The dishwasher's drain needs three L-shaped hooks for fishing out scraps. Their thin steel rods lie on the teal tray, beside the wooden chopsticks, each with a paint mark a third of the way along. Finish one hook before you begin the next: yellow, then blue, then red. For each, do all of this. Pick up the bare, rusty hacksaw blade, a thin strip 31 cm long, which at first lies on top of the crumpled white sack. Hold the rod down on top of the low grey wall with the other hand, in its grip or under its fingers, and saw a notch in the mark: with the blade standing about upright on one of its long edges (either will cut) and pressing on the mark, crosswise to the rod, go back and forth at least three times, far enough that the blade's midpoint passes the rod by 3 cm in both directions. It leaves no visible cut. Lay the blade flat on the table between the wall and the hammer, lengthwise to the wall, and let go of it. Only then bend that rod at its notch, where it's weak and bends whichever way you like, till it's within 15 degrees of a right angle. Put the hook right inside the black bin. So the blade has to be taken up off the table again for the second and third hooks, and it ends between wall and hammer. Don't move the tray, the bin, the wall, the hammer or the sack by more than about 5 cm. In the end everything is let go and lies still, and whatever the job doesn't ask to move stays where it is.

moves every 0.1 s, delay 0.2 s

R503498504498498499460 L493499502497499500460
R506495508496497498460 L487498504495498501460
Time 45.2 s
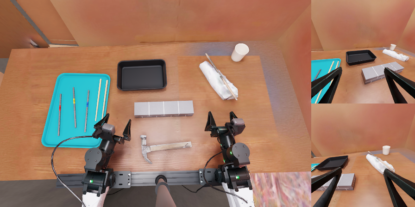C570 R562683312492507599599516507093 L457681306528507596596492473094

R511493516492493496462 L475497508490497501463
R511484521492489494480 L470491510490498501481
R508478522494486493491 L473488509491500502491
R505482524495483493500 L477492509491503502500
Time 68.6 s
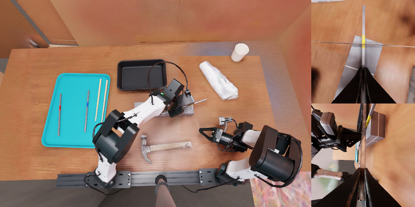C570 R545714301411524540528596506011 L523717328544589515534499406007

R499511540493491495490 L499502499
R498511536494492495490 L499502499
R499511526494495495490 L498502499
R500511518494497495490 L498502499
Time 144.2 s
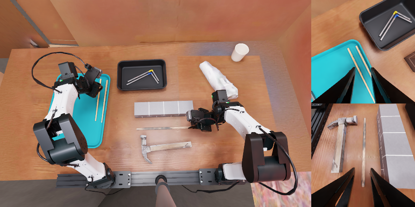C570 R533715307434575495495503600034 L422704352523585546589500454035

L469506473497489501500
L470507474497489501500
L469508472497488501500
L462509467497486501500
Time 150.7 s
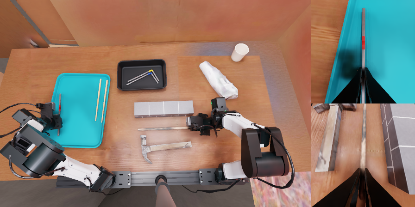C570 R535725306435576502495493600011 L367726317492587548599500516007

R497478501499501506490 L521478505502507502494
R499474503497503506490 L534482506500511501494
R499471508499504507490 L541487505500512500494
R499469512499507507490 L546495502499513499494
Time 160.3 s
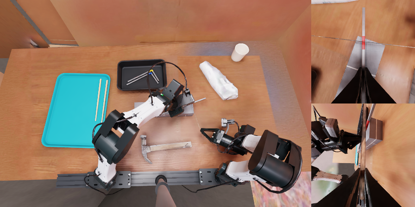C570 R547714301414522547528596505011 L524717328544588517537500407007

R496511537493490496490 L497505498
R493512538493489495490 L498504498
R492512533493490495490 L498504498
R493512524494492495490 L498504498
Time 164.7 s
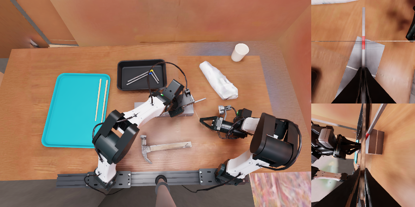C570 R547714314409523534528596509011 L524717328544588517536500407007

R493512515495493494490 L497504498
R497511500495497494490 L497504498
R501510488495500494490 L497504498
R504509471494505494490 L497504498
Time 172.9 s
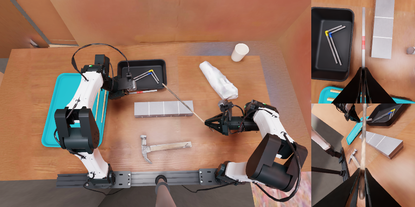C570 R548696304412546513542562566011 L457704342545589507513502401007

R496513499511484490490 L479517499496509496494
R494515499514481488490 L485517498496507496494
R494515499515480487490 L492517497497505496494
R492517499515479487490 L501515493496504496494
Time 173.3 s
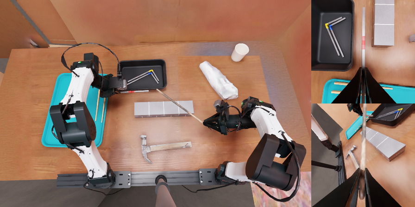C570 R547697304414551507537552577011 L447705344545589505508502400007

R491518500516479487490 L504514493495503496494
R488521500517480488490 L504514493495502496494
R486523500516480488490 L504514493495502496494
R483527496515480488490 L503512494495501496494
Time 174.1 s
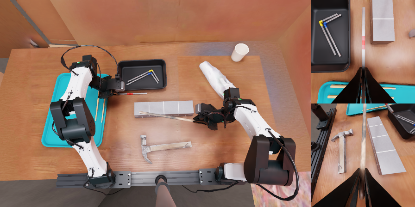C570 R537707309426568500508508599011 L446708343548588501503499400007

R495538485498493492490
R498536486496496493490
R499534486495498494490 L500501498
R500531485495498494490
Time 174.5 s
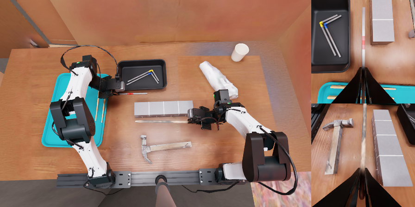C570 R533715310431572500497497600011 L446708343548588501503499400007

R500527485494499495490
R500525485494499495490
R501523485494499496490
R501523485494500496490
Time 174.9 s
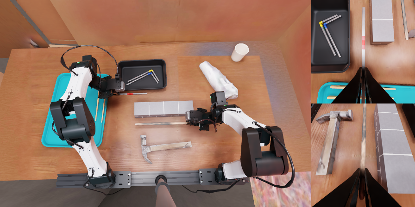C570 R532720310433574500495495600011 L446708343548588501503499400007

R502523485494500497490
R502523485493500497490
R502520484493500497490
R502516485494500497490
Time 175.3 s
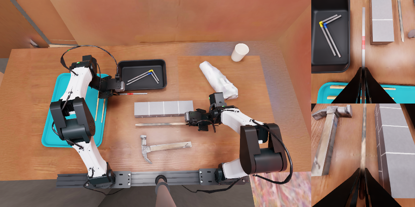C570 R532723310433574501495495600011 L446708342548588501503499400007

R502514485494500497490
R502514486494500497490
R501514486494500497490
R501514486494500497490
R501511489496500497490
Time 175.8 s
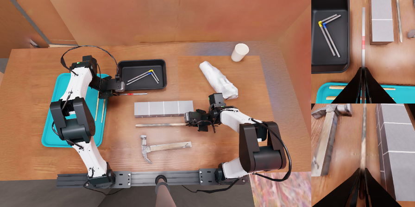C570 R532725310434575500495496600011 L446709342548587500503499400007

R501506494
R501503497
hold
hold
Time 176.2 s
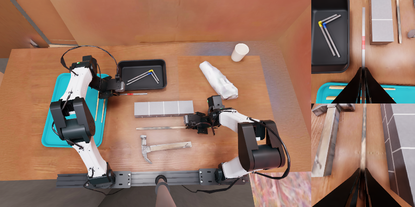C570 R533727307436576497495500600011 L446709342548587500503499400007

hold
hold
R500499500500499501525
R500498500500499501525
R499491501504499501518
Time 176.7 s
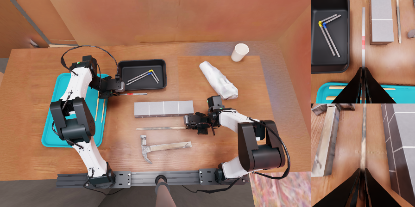C570 R533728306436577497495500600013 L446709342548587500503499400007

R499483502507500501500
R493469506509500503500
R487457511510500504500
R474454520505500507500
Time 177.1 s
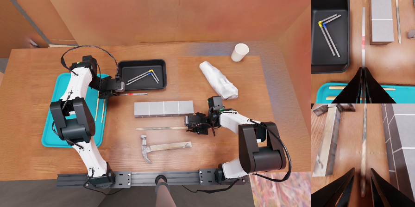C570 R533726306436576499495497600034 L446709342548587500503499400007

R462452532502500509500
R458458537501501509500
R460468533498502509500
R464476528496503508500
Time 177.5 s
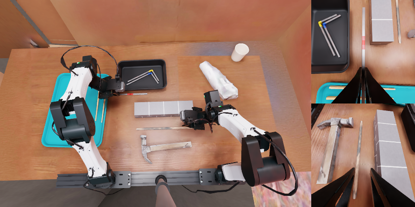C570 R524714312432573501493491599034 L446709342548588500503499400007

R475481522497503506500
R474481523498502506500
R469481526499502506500
R462480530499501507500
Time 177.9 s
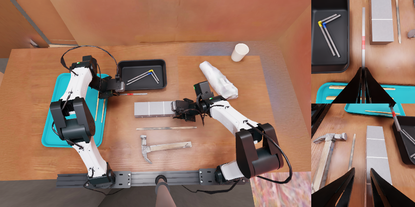C570 R514709318428570499494495600034 L446709342548588500503499400007

R473482522499501506500
R473483522498502506500
R469483525498502507500
R462482530499501508500
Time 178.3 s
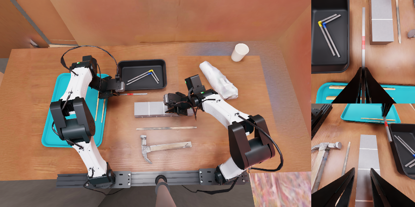C570 R505707325426567498495497600034 L446709342548588500503499400007

R473485521498501506500
R472485521498501506500
R468485524499501507500
R460485528499500507500
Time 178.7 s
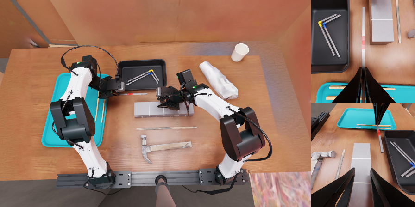C570 R496705331423563498496499600034 L446709342548588500503499400007

R472487520498500506500
R473490519498500506500
R473491519499501506500
R471492520499500506500
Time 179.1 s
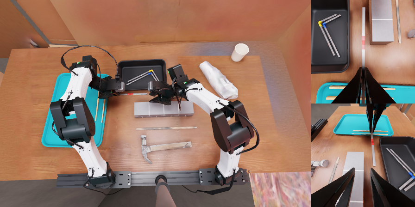C570 R486705337420560496496501600034 L446709342548588500503499400007

R474493516499500505500
R481496514499500505500
R487498511500500504500
R491500509500500503500
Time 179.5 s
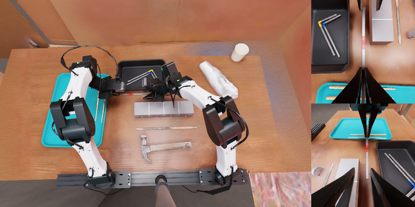C570 R478706342418557496496502600034 L446709342548588500503499400007

R491499508501500503500
R491497508501500503500
R492495507501500503500
R495496507502500503500
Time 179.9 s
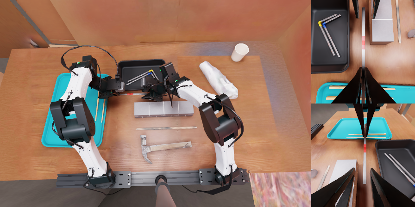C570 R476709343417556495497504600034 L446709342548588500503499400007

R496497507502499503500
R498499505
R498499504
R498496504
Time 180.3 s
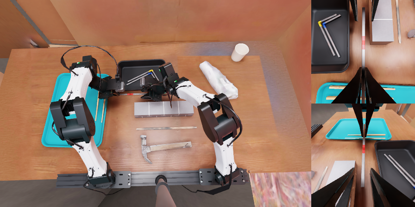C570 R476710344417555496497503600034 L446709342548588500503499400007

R498495505
R498494505
R498495505
R499495505
R499495505
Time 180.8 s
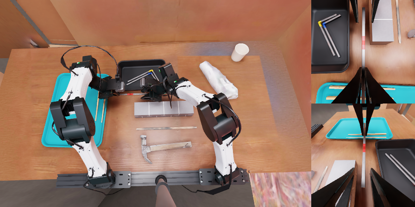C570 R475711343417555495497504600034 L446709342548588500503499400007

R500495504
R500497503
R501499502
hold
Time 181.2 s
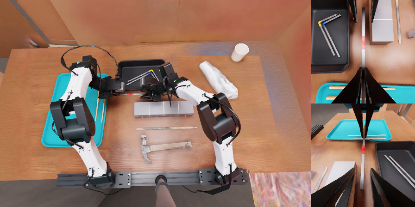C570 R475710344416554495496503600034 L446709342548588500503499400007

hold
hold
hold
R500500500500501500465
R500500500500501500465
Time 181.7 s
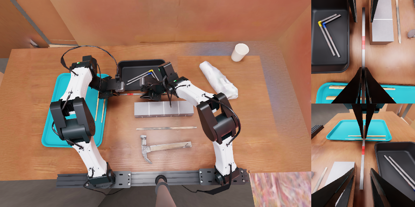C570 R475709344416554495496503600034 L446709342548588500503499400007

R501501499499501499489
R501501499499501499494
R501501500500500499494
R501501500500501499494
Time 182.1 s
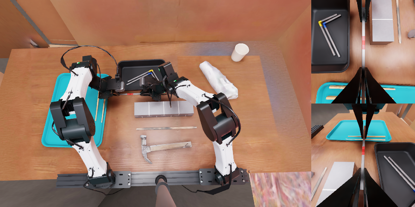C570 R475709344416553495495502600006 L446709342548588500504499400007

R501501498500504499494 L500500498500496500494
R501501497499508499494 L500500496500493500494
R502500494499515499494 L501499491500486500494
R502495493499522499494 L502495489500479499494
R502490493498526498494 L503490489500475499494
R502489494497529498494 L504490489498473498494
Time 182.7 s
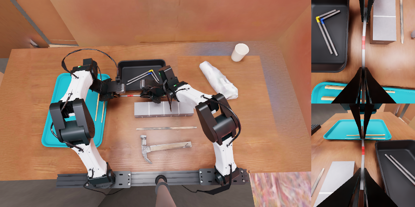C570 R474712343415552501501501600006 L446711340547588504509500400007

R501492495497530498494 L506492489498472498494
R501494495496531498494 L507494489497472498494
R501495495497531498494 L508494489497471498494
R502495497497530499494 L509494492498473499494
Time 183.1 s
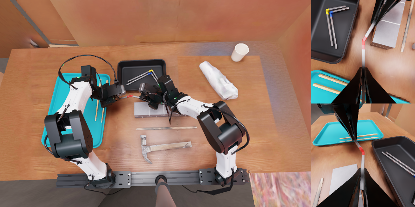C570 R473711339417553520524500597006 L447710336545588516534500406007

R504496499498525499494 L509494495499480499494
R505496500498523499494 L509494497499483499494
R505496500499522499494 L510494497501484499494
R505495500500523499494 L511494497501484500494
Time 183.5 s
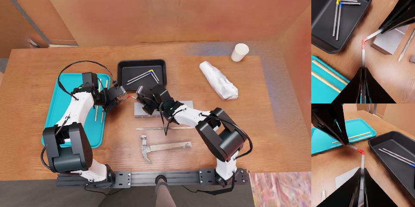C570 R471711337424554537544501590006 L448710332540588525557498418007

R506495501500518500494 L509493498501489500494
R507494502501517500494 L509493500502491500494
R508495501501517500494 L510493500502491499494
R508494502501515500494 L509493500502493500494
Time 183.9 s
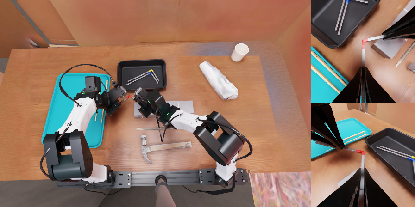C570 R470711336431555547557502582006 L449710331535589529569497427007

R509494503501511500494 L508493501503496500494
R510494504502508500494 L507493502503499499494
R510494504502507500494 L506493502503501499494
R510494504502507500494 L506493503503501499494
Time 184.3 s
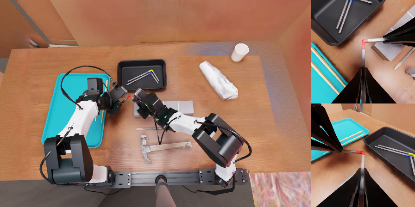C570 R470711335435556551563502578006 L450710330532589532574497433007

R510494504502507500494 L506493503503501500494
R509495504501506500494 L505494503
R506497503501505500494 L503496502
R503499502500503500494 L501498501
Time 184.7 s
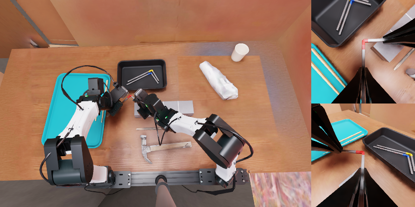C570 R471710335436555554565501576006 L451709330532589533574498432007

R503501501
R502501501
R502501501
R502501501
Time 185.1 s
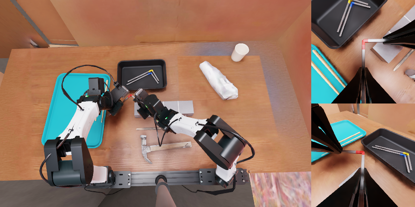C570 R471709335437555556566500575006 L451709331533588533573499432007

R502501502
R502501501
R502501501
R502501501
R502501501
R502501501
R502501500500501499529
R503500500500501499529
R508496492500498499519
R508489482500494500500
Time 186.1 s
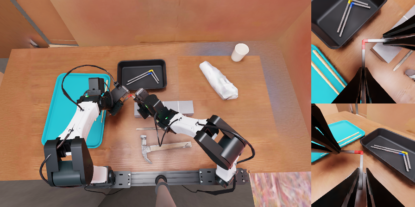C570 R473710336439555558569500572024 L451708331533588534573499432007

R514482475500488499500 L500499507499501500494
R519478474500484499500 L500495514499502501494
R516479476500482499500 L500494518499503501494
R518482477501479498500 L503491531500504503494
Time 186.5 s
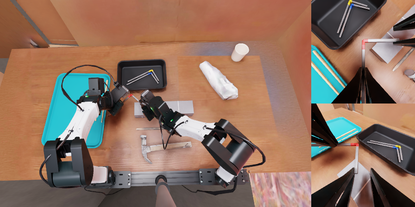C570 R480708332442558557570501571034 L452708331534588533573498432007

R516486471500474497500 L509490539499507503494
R517487468500472497500 L512488544500508504494
R516487468500470498500 L516491545500509504494
R516488468501469499500 L518495544500508504494
